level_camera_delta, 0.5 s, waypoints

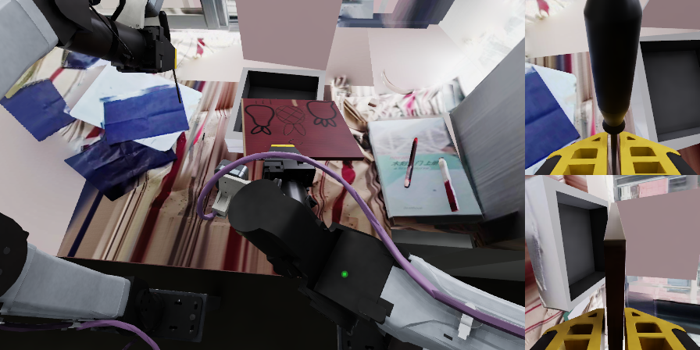R 11 371 202, -9 35 93, 11 -93 36, 8. L -191 351 399, 34 78 53, 93 -22 -28, 3. Camera 571, -4 91 41, 100 4 0

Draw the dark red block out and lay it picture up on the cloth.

R494517444490486487492 L481526442470478502497
